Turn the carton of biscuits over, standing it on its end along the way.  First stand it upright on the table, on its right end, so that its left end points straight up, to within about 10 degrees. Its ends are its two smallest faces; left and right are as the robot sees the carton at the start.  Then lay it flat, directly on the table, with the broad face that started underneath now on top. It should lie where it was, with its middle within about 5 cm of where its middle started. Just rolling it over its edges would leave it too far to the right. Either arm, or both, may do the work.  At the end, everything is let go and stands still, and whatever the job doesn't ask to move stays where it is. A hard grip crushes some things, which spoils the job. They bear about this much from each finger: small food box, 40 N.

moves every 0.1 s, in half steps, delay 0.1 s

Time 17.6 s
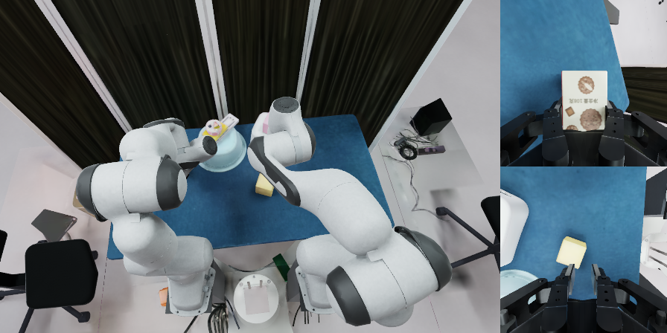C562 R518736378499600498505499400022e557642270 L404775400433572518435431530042e434640316

L481530506515502541500
L483516510509500527500
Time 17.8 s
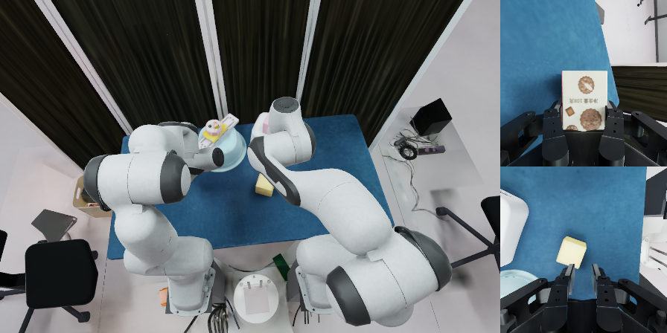C562 R518736378499600498505499400022e557642270 L404779399425562523443422527042e436641322

L486504514506498517500
L486496516505498509500
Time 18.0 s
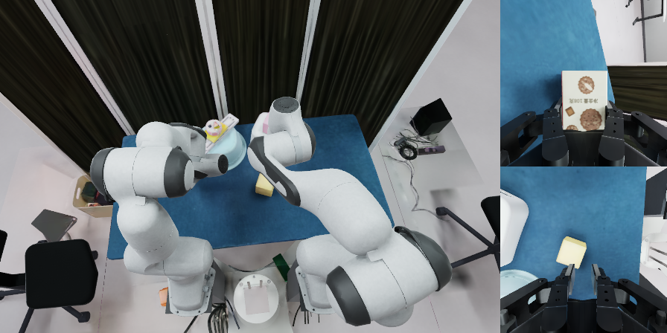C562 R518736378499600498505499400022e557642270 L404781399422557524449418526042e437643326

L484492516503498508500
L484492514503498506500
